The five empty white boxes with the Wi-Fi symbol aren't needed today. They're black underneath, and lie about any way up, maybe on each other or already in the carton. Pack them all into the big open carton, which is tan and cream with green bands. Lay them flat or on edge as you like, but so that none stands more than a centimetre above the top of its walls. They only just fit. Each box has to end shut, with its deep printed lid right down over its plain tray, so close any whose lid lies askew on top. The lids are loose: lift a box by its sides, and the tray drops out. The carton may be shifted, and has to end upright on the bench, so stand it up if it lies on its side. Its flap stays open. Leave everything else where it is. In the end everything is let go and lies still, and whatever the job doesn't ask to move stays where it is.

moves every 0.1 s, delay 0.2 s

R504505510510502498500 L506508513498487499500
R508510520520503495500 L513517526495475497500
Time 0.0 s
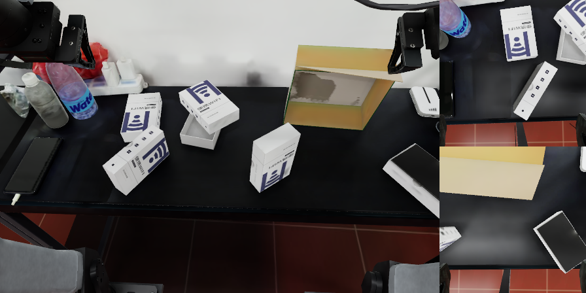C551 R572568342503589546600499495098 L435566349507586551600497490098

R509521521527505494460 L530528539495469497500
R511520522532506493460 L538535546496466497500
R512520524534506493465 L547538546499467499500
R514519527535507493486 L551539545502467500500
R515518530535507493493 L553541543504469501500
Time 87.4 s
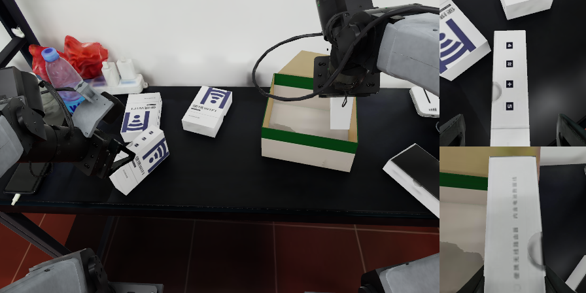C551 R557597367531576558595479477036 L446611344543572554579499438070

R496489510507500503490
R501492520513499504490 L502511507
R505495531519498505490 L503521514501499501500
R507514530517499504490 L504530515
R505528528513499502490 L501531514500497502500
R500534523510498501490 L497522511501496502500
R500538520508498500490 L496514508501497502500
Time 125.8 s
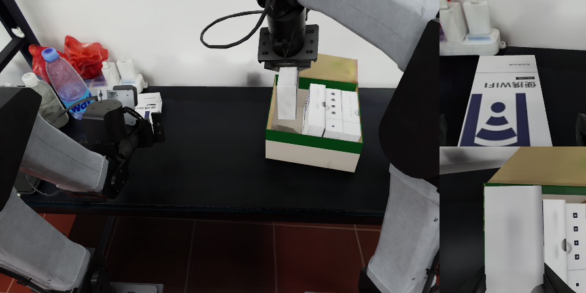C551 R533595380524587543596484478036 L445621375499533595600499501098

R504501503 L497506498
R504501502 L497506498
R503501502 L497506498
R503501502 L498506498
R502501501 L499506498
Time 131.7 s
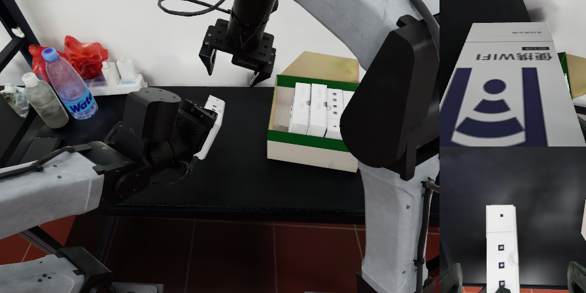C551 R503592370482596521595523480080 L487611351541549577541415533085

R492510494495499501500 L506481502505499492490
R492510494494499501500 L505483502505499493490
R492510494494499501500 L505484501505500494490
R492510494495499501500 L505484501505500495490
R493508494495499501500 L505485501505500495490
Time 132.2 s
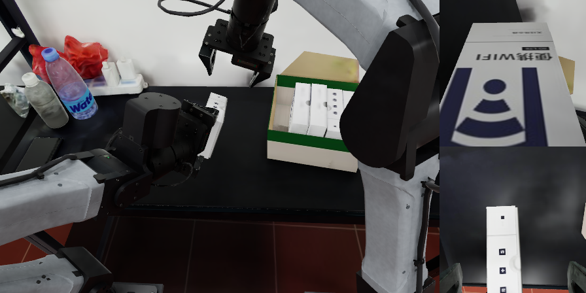C551 R502592370482596521595523480080 L489610351542545579533411533085

R493506494496499501500 L505485501505500495490
R494506494496499501500 L505485501505500495490
R494506494496499501500 L505485501504500496490
R494506494496499501500 L505486500504500496490
R494506494496499501500 L505486500504500496490
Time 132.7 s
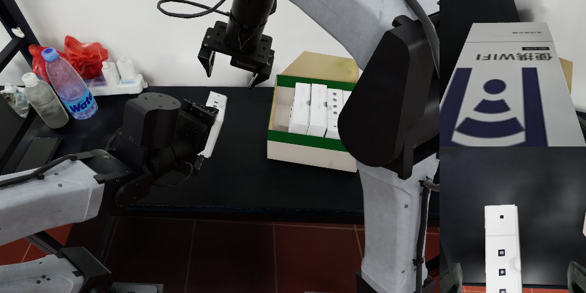C551 R502593369482596520595523480080 L489610351542544579532411533085

R494506494496499501500 L505486500504501496490
R495506495496500501500 L505486500504501496490
R497506496497500500500 L505486501504501496490
R499505498 L505486501504501496490
R501503498 L505486500504501496490
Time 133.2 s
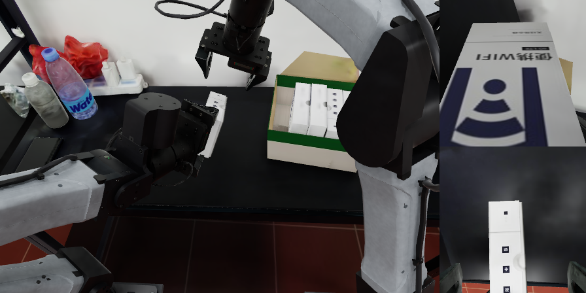C551 R501593369480596519595524480080 L489610351542544579532411533085

R501503498 L505486500504501496490
R501503498 L505486500504501496490
R501503498 L505486501504501496490
R501503498 L505486500504501496490
R501503499 L505487501504501496490
R501503499 L505488501503501496490
R501503499 L505488501503501496490
R501503499 L505489500503501496490
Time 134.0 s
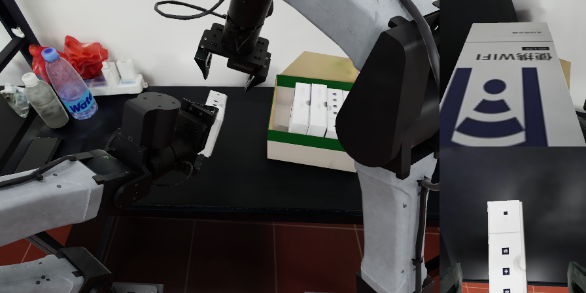C551 R500593369480596518595524480080 L489609351542543580532411532085

R501503499 L505489500503501496490
R494506499499499502500 L502494500502500498490
R488509499500498505500 L500500500500500500490
R484514496500498506500
R481514496502497506500
R484509497503498506500
R487503498505499505500
R492496499506500504500
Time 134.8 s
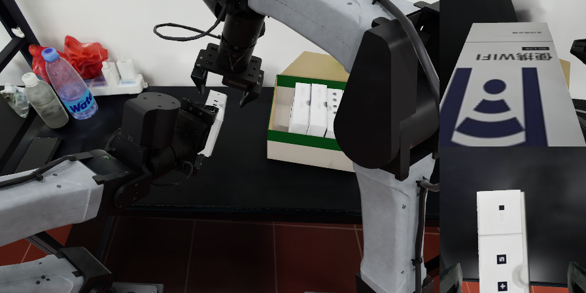C551 R497603366479597512595523481080 L489609351542543580531411532085

R496491499506501503500
R498486500506501503500
R499484501505501503500
R500484502505500503460
R500484502505500503460
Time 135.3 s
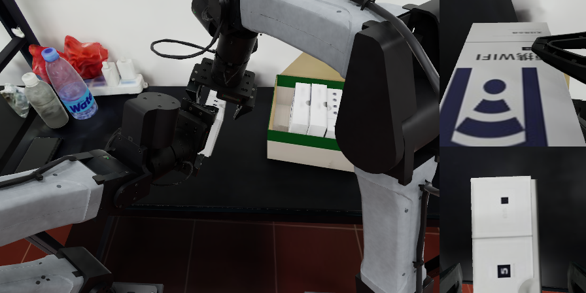C551 R495608364478597511595524481080 L489609351542543580531411532085

R500484502505500503460
R502485501504500502460
R504485501504500501465
R504485501504500501465
R504485501504500501465
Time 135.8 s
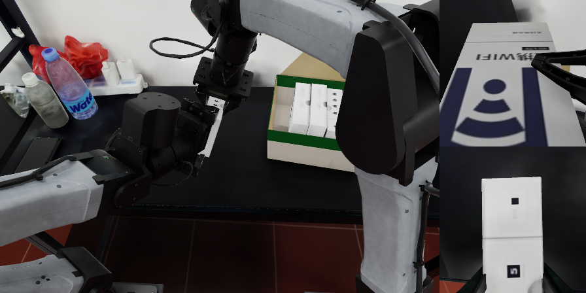C551 R494608364476596512595526481036 L489609351542543580531411532085

R504485501504500501490 L499500500500500500514
R504485501504500501490 L499500500500500500514
R503485502504500501490 L499500500500500500512
R503485502504500501490
R503485502504500501490
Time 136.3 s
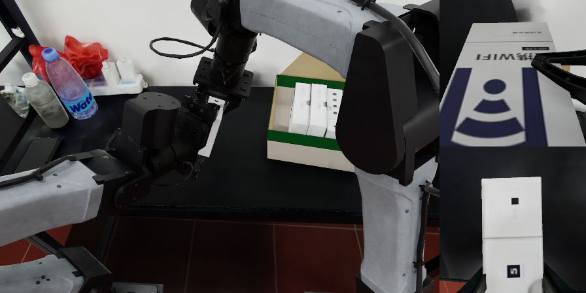C551 R494608364476596512595526481036 L489609351542543580531411532098

R503485502505500501490
R503485502505500501490 L493500485497500502500
R503485502504500501490 L485501471494500505500
R503486501504500501490 L476496462494502509500
R503486501504500501490 L473497458493504514500
R503487502504500501490 L467500465491509525500
R503487502504500501490 L465499473490514534500
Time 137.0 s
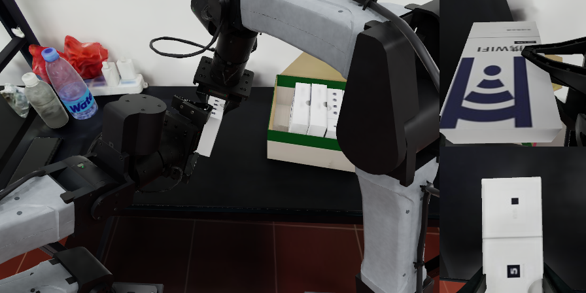C551 R494607364476596512595525481036 L485603344543542580532410530098

R503487502504500501490 L462485485491518538500
R503487502504500501490 L461480489490522538500
R517472510509501502490 L462477494489525535500
R532459518513502503490 L465478496489527532500
R550450528518503504490 L471488495488526527500
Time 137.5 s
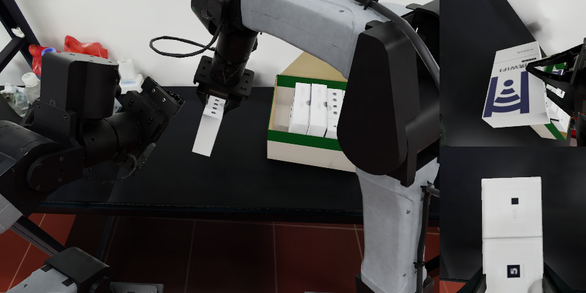C551 R494606364476596513595526482036 L469590342532557575563428528098

R564449535521505504490 L476495493489525522500
R570462538524506502490 L485502492491519514500
R570474540525506501490 L491504493494512508500
R561495536523505499490 L500502493497509503500
R552505535523505498490 L502500495497506501500
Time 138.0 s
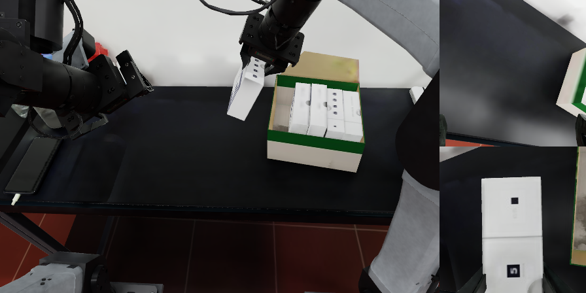C551 R517589373474590536592535479036 L455584345525573563586453520098

R534515522516503498490 L503499496498504499500
R521517513511502498490 L503498497498503498500
R507505512509501500490 L503497498498502498500
R502497512508500500490 L503498498498502498500
R500491513508500501490 L504497498498501498500
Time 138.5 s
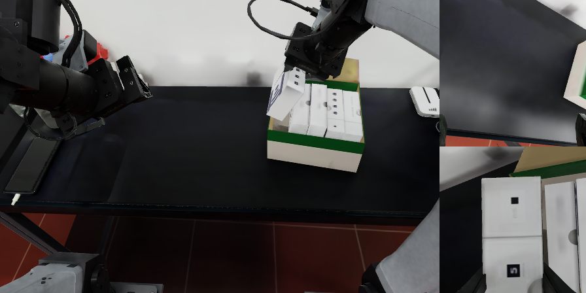C551 R535596377480585548591534476036 L455585345526575561589456516098

R500491511507500500490 L504497498
R500492509506500500490 L504497498
R500494508505500500490 L503497498
R501494507505500500490 L503497498
R501494507504500501490 L503497498
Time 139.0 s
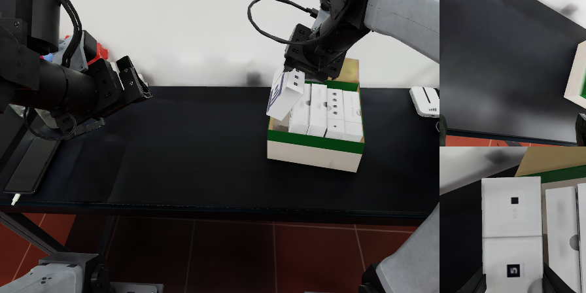C551 R535596378480584551591535477036 L455585345526575561589456516098

R500494507504499501490 L503497498
R500494507504499501490 L503497498
R500494507504499501490 L503497498
R500494507504500501490 L503498498
R500494507504500501490 L503499498
R500494507504500501490 L502500498
R500494507504500501490 L502500499
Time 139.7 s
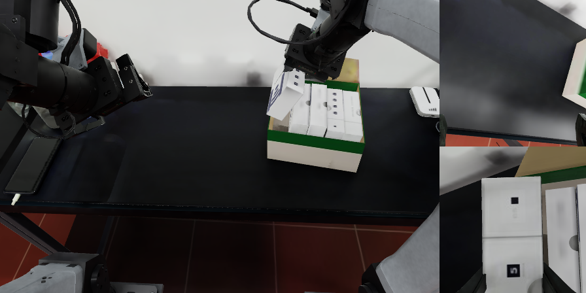C551 R535596378481584551591535477036 L455584344527575560588456515098

R500494507504500501490
R500495507504500501490
R500495507504500501490
R500495506504500501490
R500495506503500501490
R500496505503500501490
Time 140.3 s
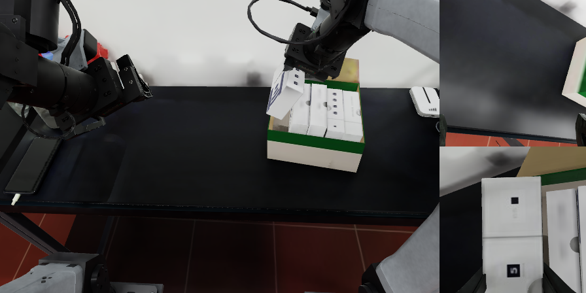C551 R535596379480583552591535478036 L455585344527575560588456516098

R500496505503500501490
R500496505503500501490
R500496505503500501490
R500496505503500501490
R500496504
R501497503
R501499502
hold
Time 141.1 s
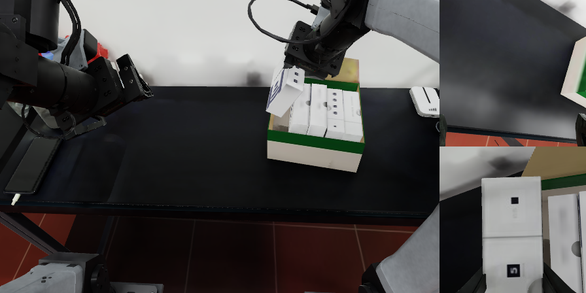C551 R535595380480582553591536478036 L455585344528575560588455516098

hold
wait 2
R499506502501499500490
R499511504502498500490
R499519503502497501490
R499522502501497501490
